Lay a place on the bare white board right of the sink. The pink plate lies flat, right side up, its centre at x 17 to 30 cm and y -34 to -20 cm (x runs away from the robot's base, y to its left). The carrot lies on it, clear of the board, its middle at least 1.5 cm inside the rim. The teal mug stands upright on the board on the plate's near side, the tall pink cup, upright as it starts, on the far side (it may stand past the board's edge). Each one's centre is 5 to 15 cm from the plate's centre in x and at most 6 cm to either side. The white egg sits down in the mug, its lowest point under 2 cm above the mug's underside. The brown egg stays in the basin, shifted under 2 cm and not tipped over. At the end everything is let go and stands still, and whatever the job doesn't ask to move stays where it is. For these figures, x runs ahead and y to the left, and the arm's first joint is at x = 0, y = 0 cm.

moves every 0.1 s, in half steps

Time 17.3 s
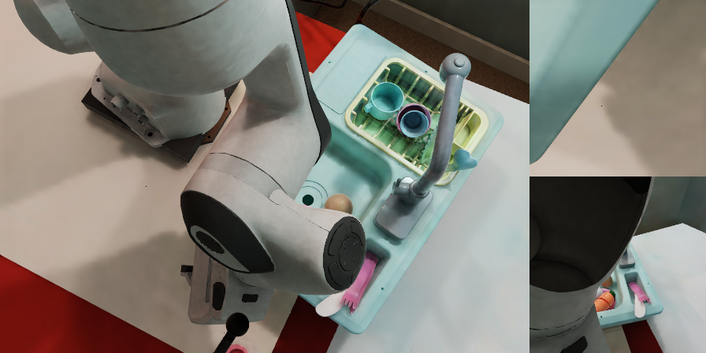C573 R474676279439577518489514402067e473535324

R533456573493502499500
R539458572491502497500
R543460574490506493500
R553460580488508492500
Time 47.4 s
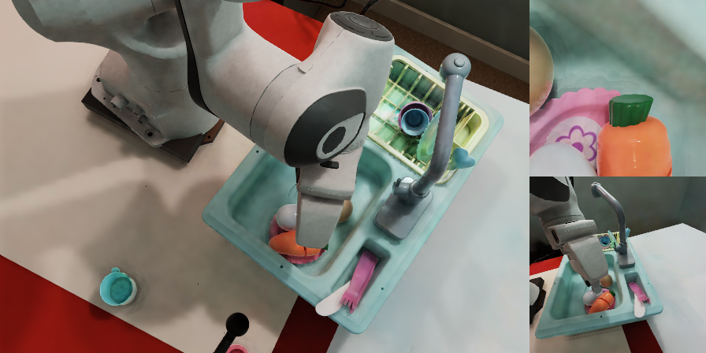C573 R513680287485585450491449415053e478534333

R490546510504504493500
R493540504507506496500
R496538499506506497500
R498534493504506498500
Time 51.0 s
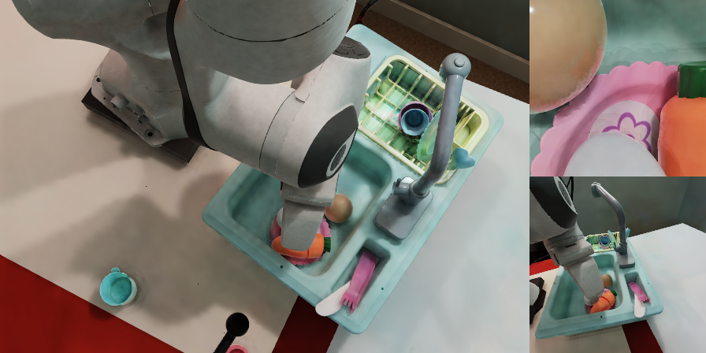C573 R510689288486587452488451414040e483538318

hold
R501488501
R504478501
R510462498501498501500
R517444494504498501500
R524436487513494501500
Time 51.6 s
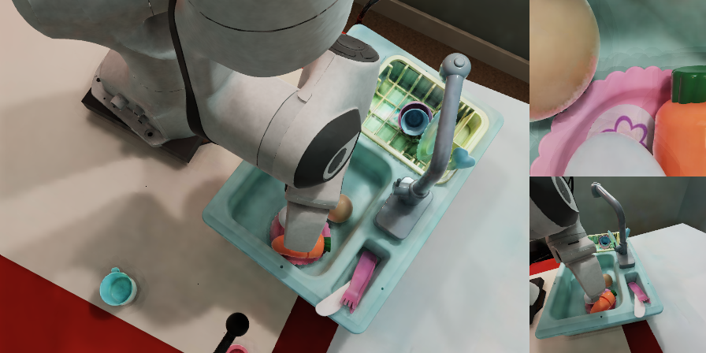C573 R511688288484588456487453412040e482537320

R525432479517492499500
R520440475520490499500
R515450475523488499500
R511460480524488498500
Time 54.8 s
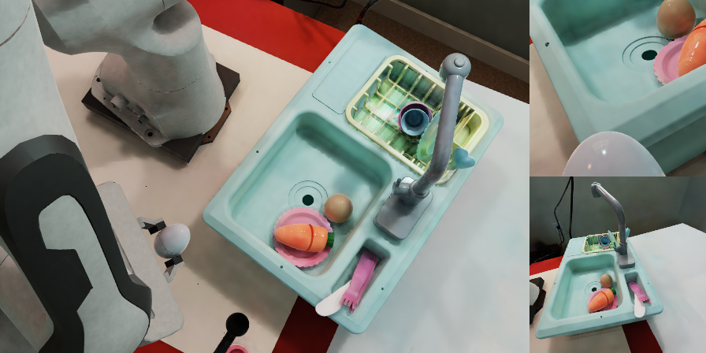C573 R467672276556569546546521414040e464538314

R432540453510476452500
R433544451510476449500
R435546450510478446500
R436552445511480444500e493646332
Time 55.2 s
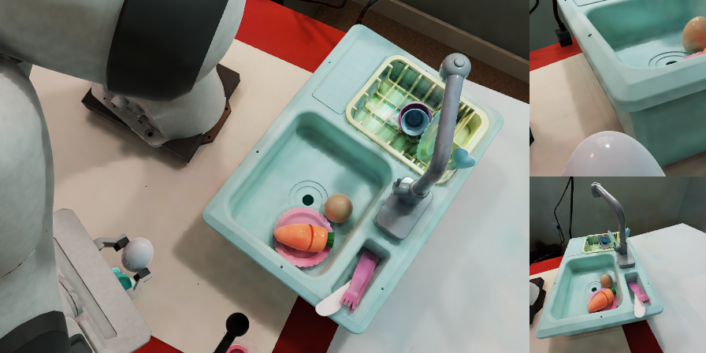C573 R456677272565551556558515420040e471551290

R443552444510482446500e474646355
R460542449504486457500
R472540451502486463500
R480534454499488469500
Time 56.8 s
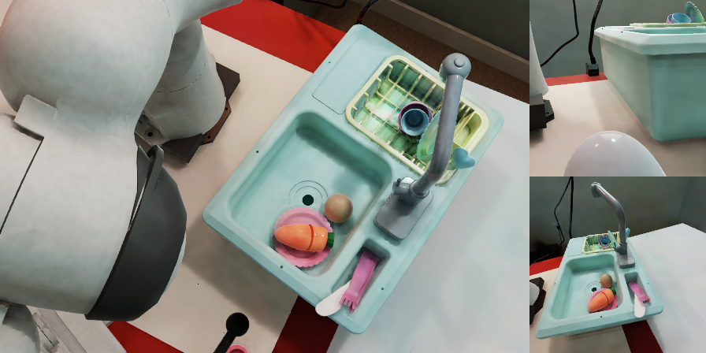C573 R445693266572525565567503425040e460580267

R506498479491496497500
R506496479490496499500
R506494479490496499500e493486507
R506492479490496499500e493484507
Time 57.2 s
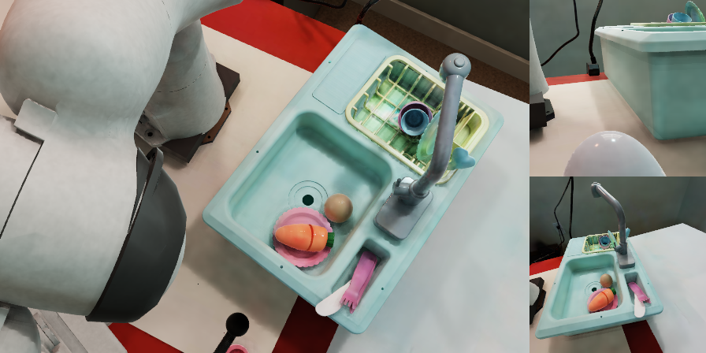C573 R445693267572524565567503426040e460581266

R505492477490496499500
R505490477490496499518
R505490480492496500518
R505490486492498500514
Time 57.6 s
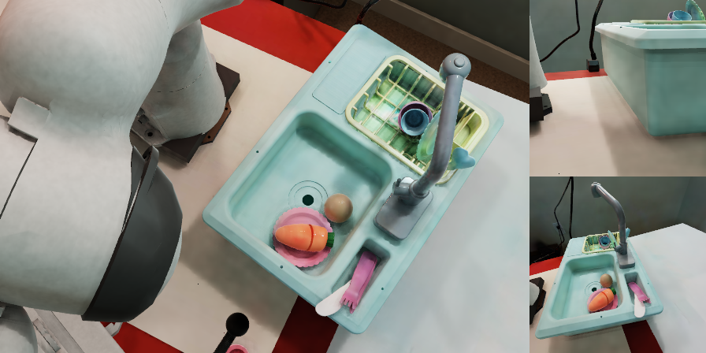C573 R445694265571525566568501426059e460581266

R504490493
R503492500
R502494504
R502498507
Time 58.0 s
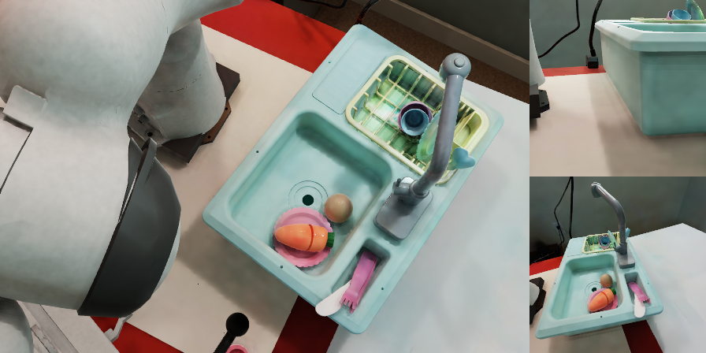C573 R445692263570527565568499427059e459579267

R503500508
R503502508
R502500504
hold
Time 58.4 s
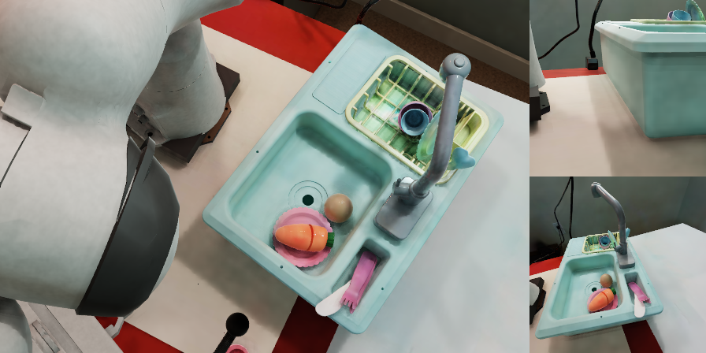C573 R445693264571527565568500427059e459579267

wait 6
R496492496
R490484490
R493466487499502504500
R497452486499504510500
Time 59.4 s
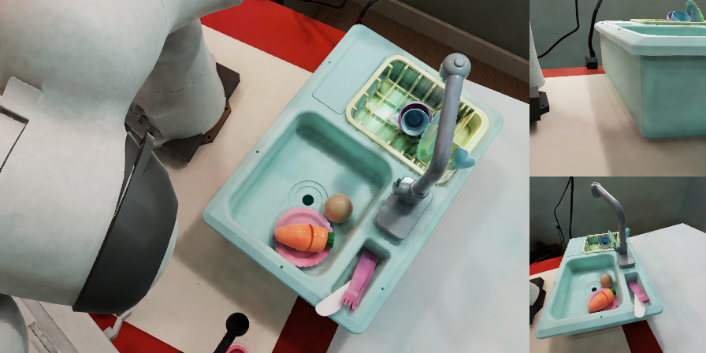C573 R445691263571528565568499426059e460577269

R521440495495510523500
R547432506494516533500
R575434516489520541495
R596436524486524544495
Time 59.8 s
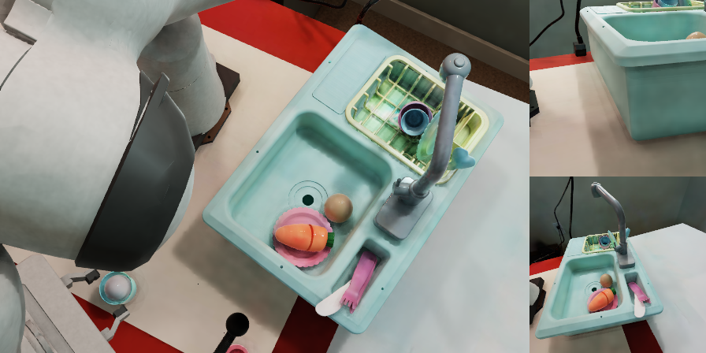C573 R448684262569541560564505423052e464566276

R583450523490520534495
R584454527490522534500
R583456529487526537500e508390637
R584458530486530541500e491390659
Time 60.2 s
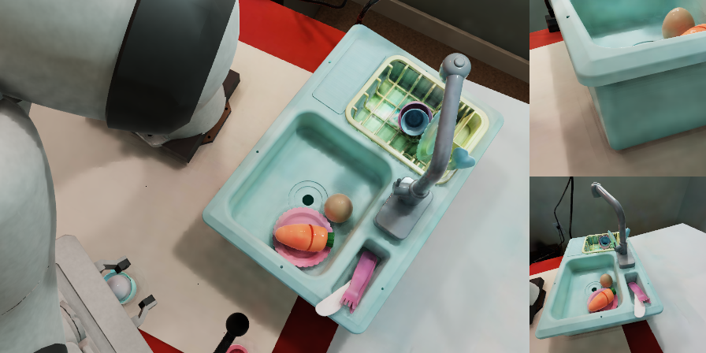C573 R459679265563558552557511419049e470550291

R592452531484532543500
R594448531483532542500
R593448532483532542500
R590448533484530540500
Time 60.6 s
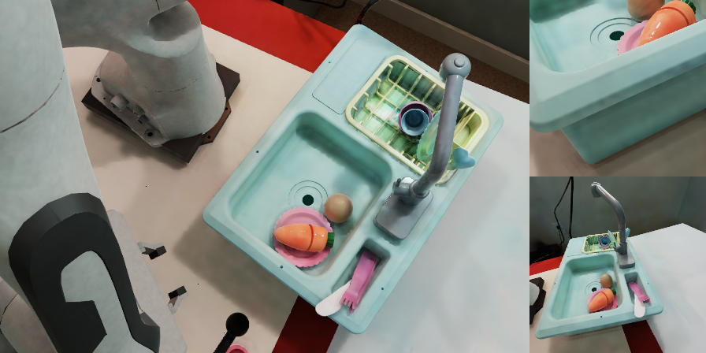C573 R469675268554573541546515413049e467539310

R587450533484530540500
R587454530483530539500
R586458526481530540500
R583464523483530542500
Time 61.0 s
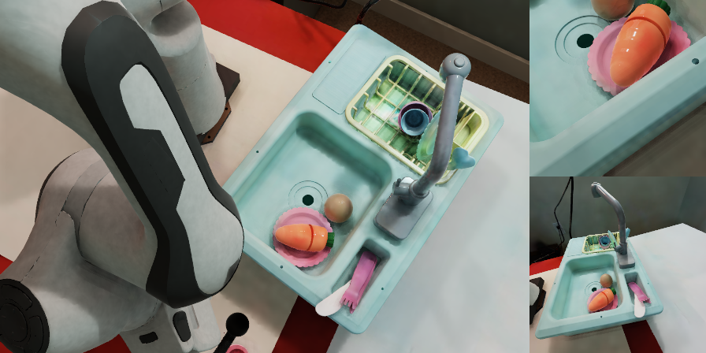C573 R482669271538588527530516406049e457534334

R578468519483530542500
R573474516483530542500
R565480512483532542500
R558484511482532543500
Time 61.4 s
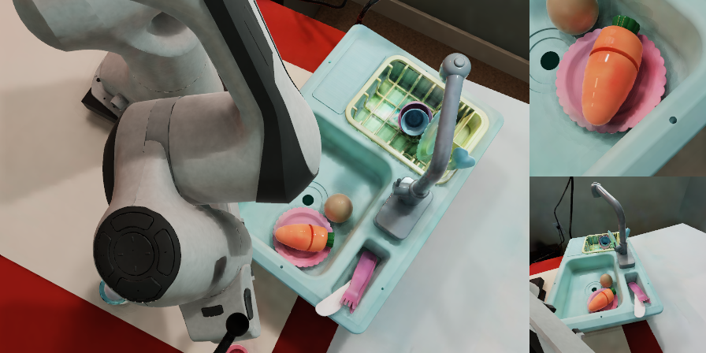C573 R494665273520597514516511402049e457534345

R553488508482532543500
R547492508479532540500
R544496509477532539500
R539500512476532538500
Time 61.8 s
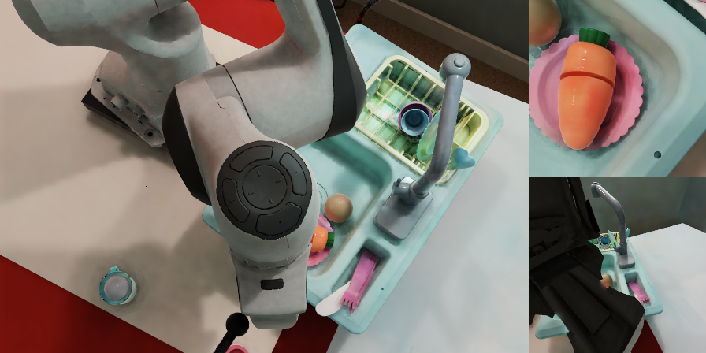C573 R503663274500600501503501400049e462533350

R533502512476530535500
R522504509480526525500
R519504506481522520500
R513504504484520517500
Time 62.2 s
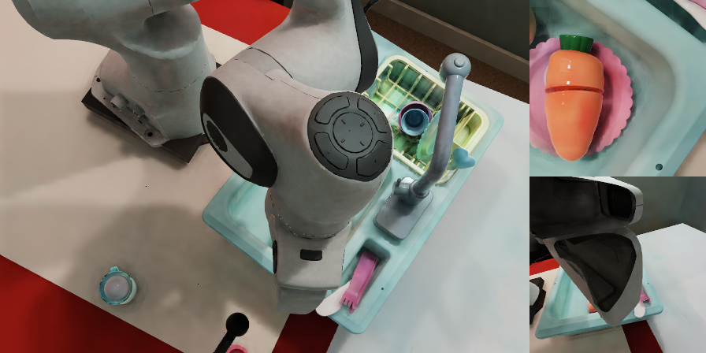C573 R507664277486598490494489401049e468534353

R513504504484520517500
R516502504485518516500
R517504502486518515500
R517504502486518515500
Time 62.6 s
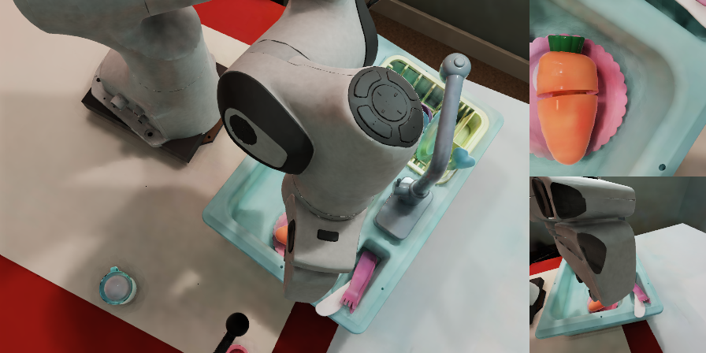C573 R508664278479596483491481402049e471534355

R514502500489516512500
R511502497495512509500
R507500496500510506500
R504498493502510504500
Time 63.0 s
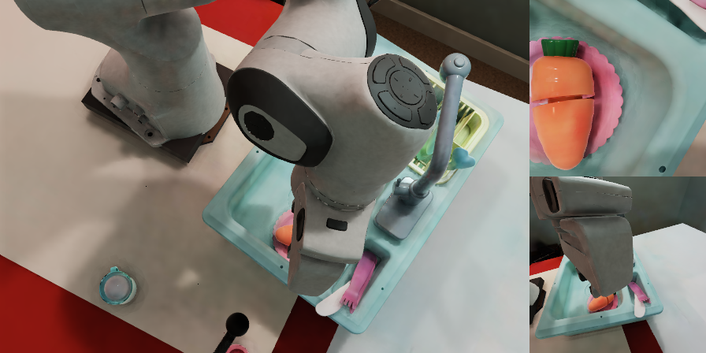C573 R509665279475594479488475404049e474535356

R504498493503508503500
R505500494503508503500
R505500494503506503500
R506502497
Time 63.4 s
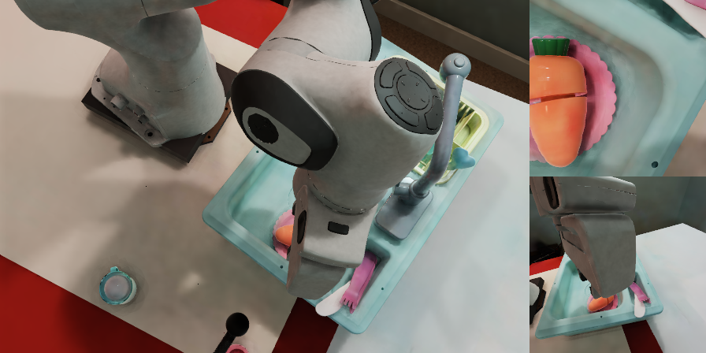C573 R509664278473594480486475404049e474535355

R506506500
R504506501
R501504501
hold
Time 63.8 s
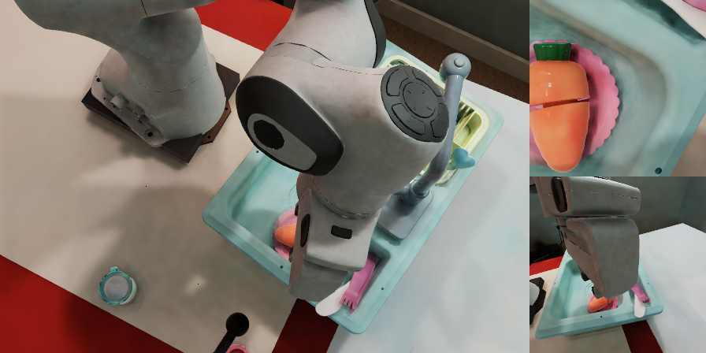C573 R510665278472594481485476404049e474534353

hold
hold
hold
R504510501
R511522502
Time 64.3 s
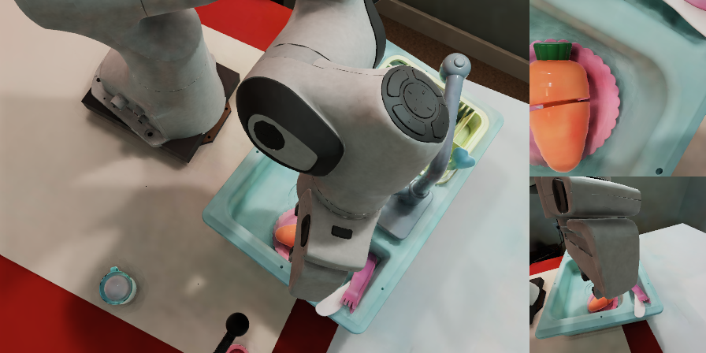C573 R510665278472594481485476404049e475534352

R523546508500496497500
R537568510503496494500
R536574514504496490500
R534572516504496487500
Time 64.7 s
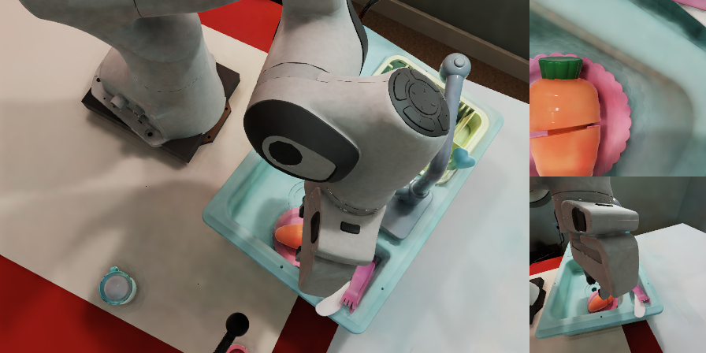C573 R513672279471593477489473404049e479534343

R527562515502498486500
R522554515502498486500
R517546514501500487500
R515542514502500489500
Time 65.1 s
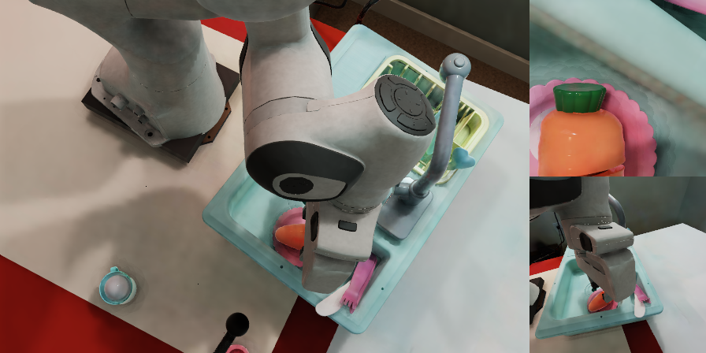C573 R514679280475594475490472405049e480535330

R513534512503500491500
R512530511504500493500
R509526508505502494500
R504524507
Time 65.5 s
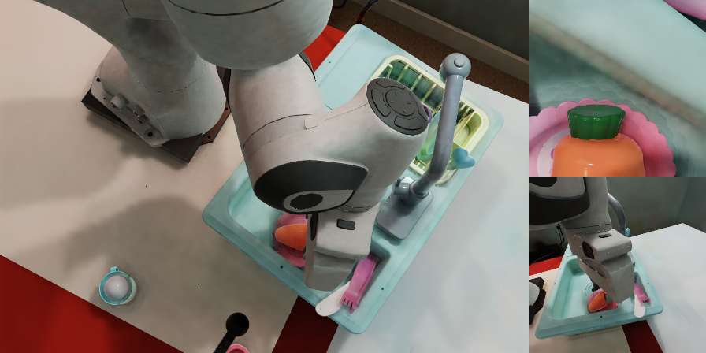C573 R516683281478594475489472405049e479536321

R500524506
R499524504
R497524503
R497524503
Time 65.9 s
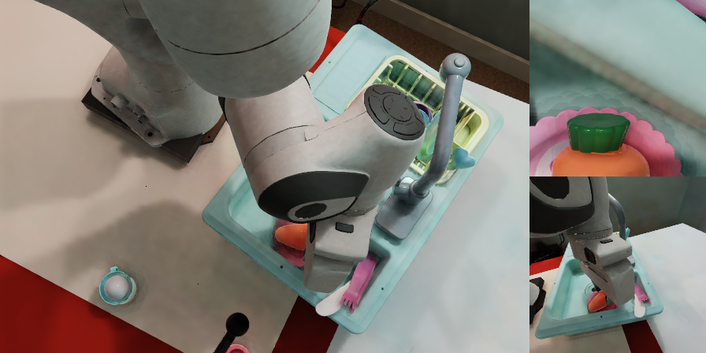C573 R516685280479594475489472405049e478537317

R497524506
R497524506
R499522507
R499520507
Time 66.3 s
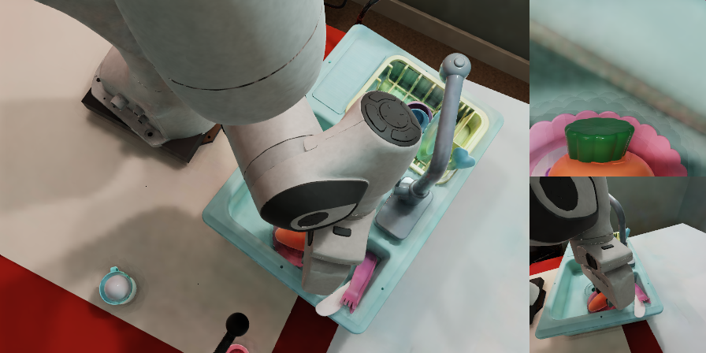C573 R515687280479595476488473405049e477539312

R499516507
R499514507
R497514509
R497512509
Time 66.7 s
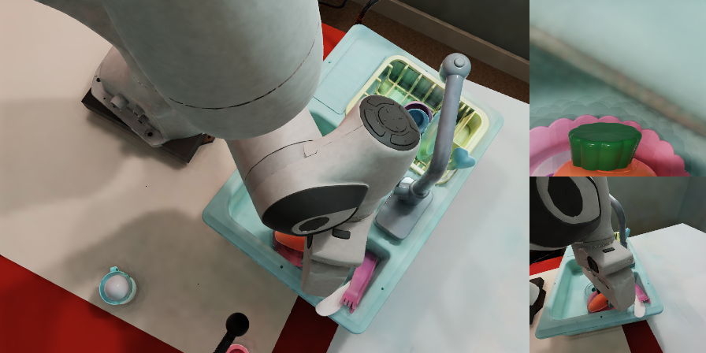C573 R515688279479595476488473404049e477540310

R499512510
R499510510
R499508510
R499508510
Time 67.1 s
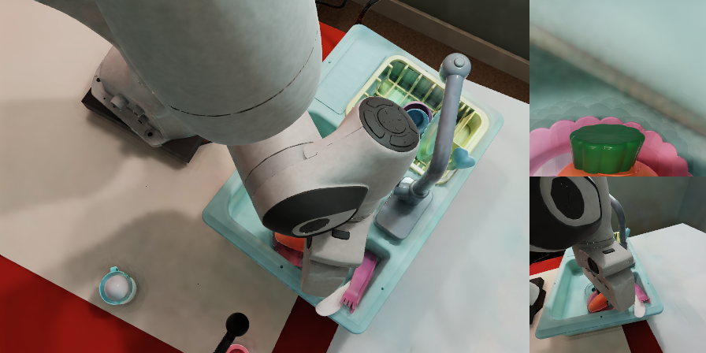C573 R515689280479595476488473404049e476540309

R499506510
R500506508
R499504507
R499502504
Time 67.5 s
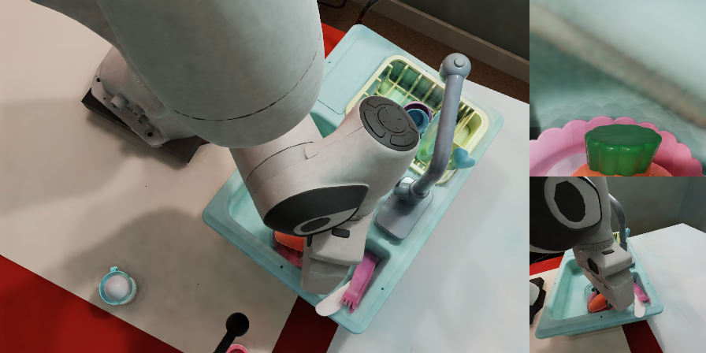C573 R515690281479595477488474404049e477540308

hold
hold
hold
R500500500500498500495
R500500500500498500495
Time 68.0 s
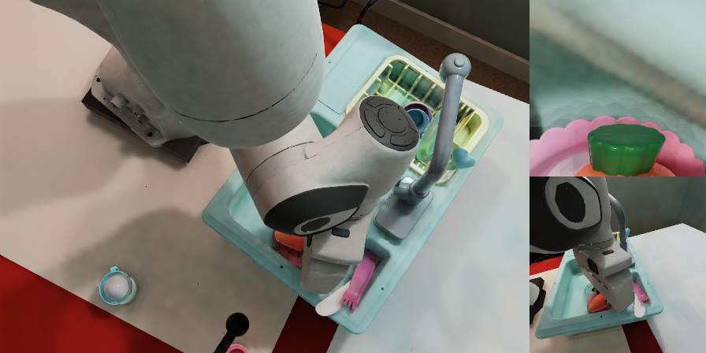C573 R515690281479595477488474404043e477540308

R500500500500500500495
R500500500500500500495
R500500500500500500495
R500500500500500500495
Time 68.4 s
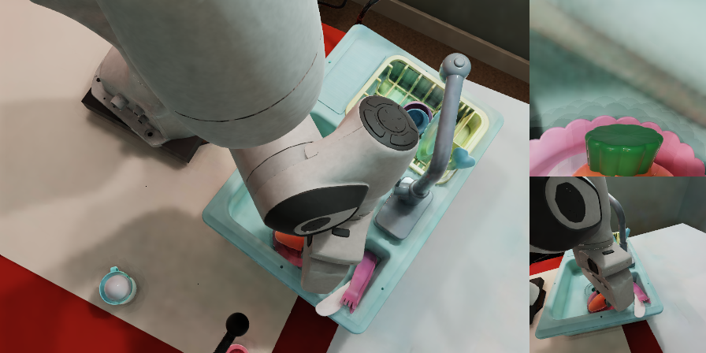C573 R515690281479595477489474404037e477540308

R500500500500500500495
R500500500500500500495
R500500500500500500495
R500500500500500500508
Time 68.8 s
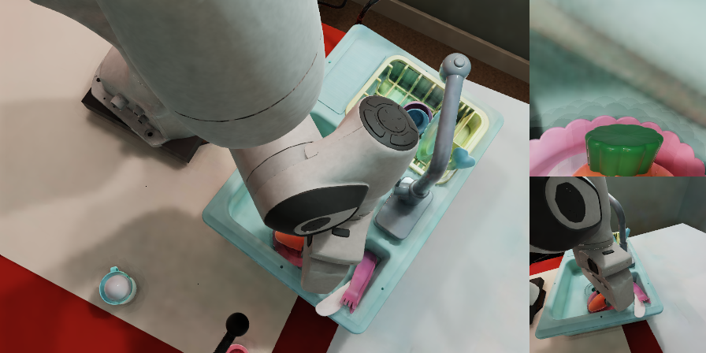C573 R515690281479595477489474404036e477540308

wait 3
R500496500
R500494500
R500488500
R500480500
R500468500
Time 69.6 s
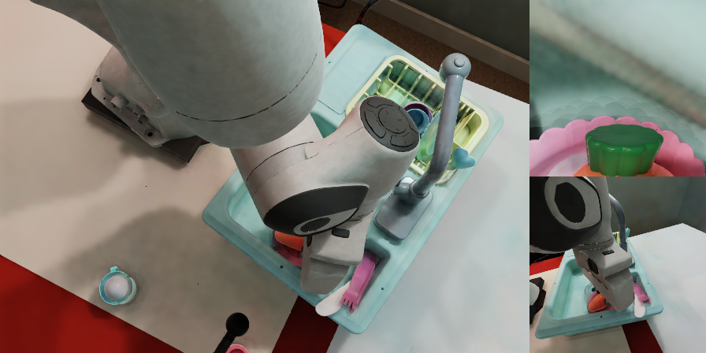C573 R515689281478595478488475404036e477540309

R500458500
R497446500496500499500
R492440500493502499500
R484436499492508500500
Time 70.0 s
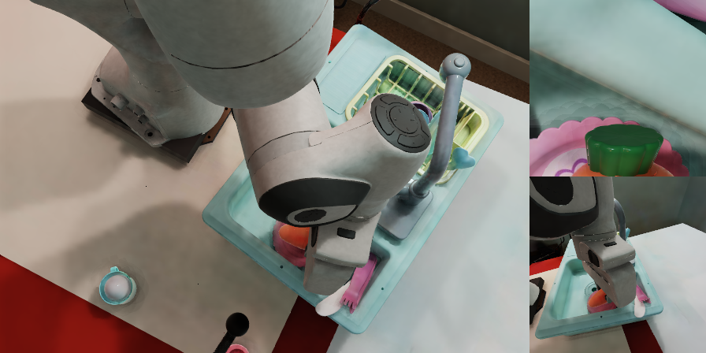C573 R516685280478595479484475404036e478537317

R480436498487514502500
R473434494483522501500
R470434491480528501500
R461438486479536499500
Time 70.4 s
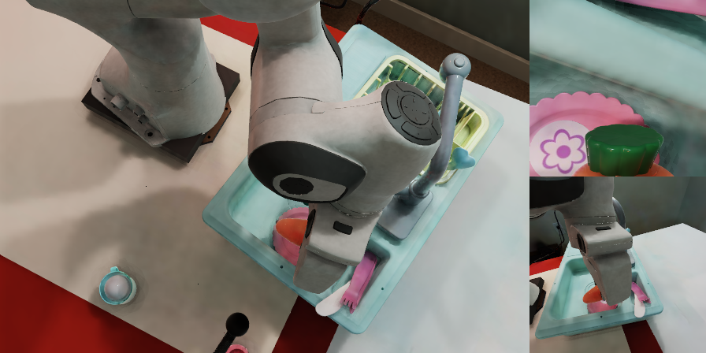C573 R515678280474594478471471409036e480535332

R453442480477540501500
R440450476479544502500
R434458474480548501500
R426468471482552499500
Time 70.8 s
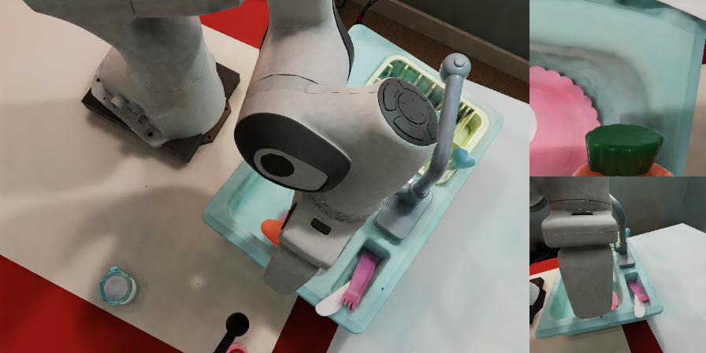C573 R508672276469592477452464420036e479534343

R418476470483552498500
R408484466486554495500
R400492463487554493500
R421494473491540495500e493500504
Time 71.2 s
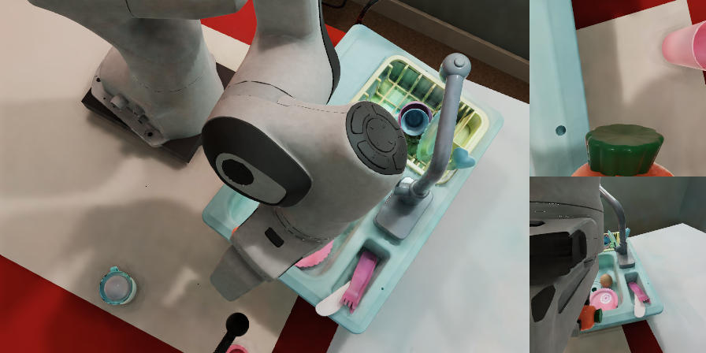C573 R496670272464591481433460437036e479534345

R421500476493538493500e493498493
R420504477493538490500
R433506481494532492500
R426514482494536489500
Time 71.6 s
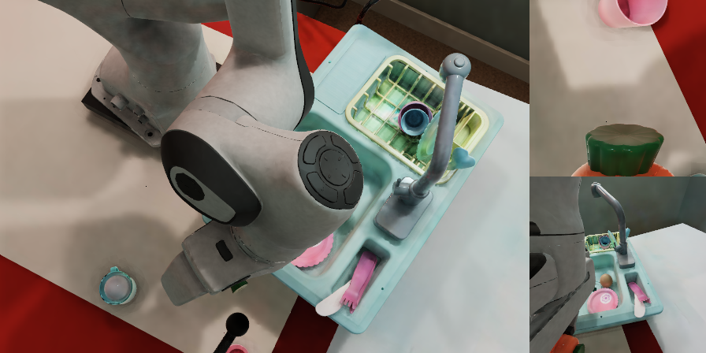C573 R485670268463592485422460451036e477534343

R423520483495538487500
R435520488497532489500
R429526491498536487500
R426532494500540486500
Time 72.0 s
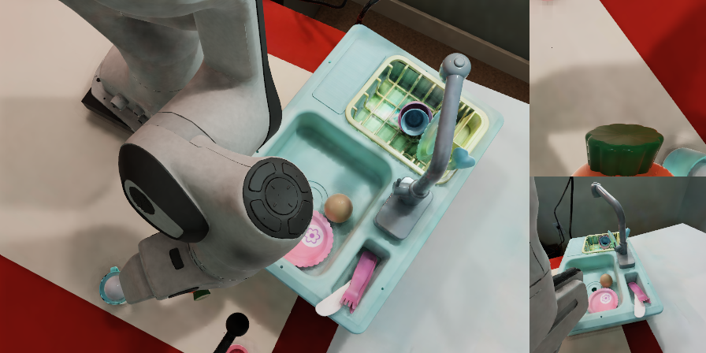C573 R474673267463592491414462466036e476534338

R443526493498532487500
R445534497501536487500
R445540500501542487500
R449552507505548489500
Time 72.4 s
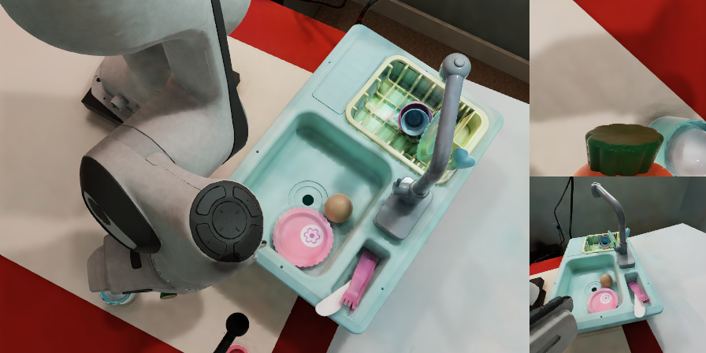C573 R465677268464593498408465483036e472534330

R452562513508552488500
R467574521511552491500
R478580526515552495500
R489564517513538495500
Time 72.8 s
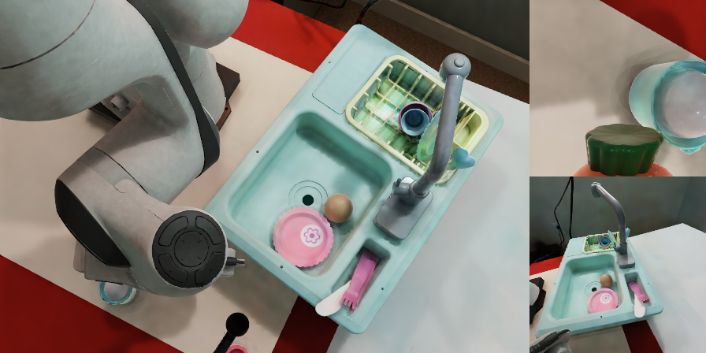C573 R459686273468594511406467505036e463536318

R499560513511532497500
R502554510510526498500
R502550510508524500500
R502540507507520498500e474528443
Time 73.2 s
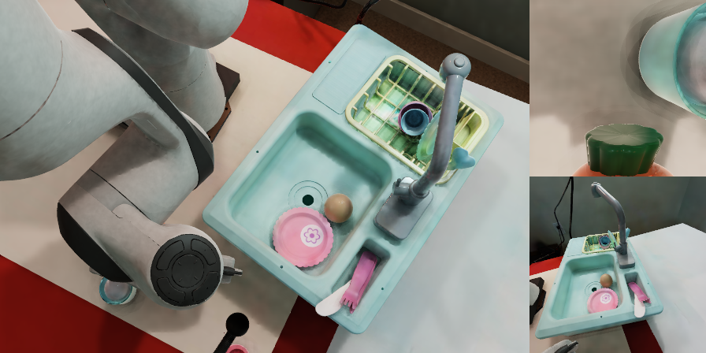C573 R459693277470593521407467516036e457540308

R503536503506516500500e481526450
R503530500503512500500
R506524497503508500500
R504522496
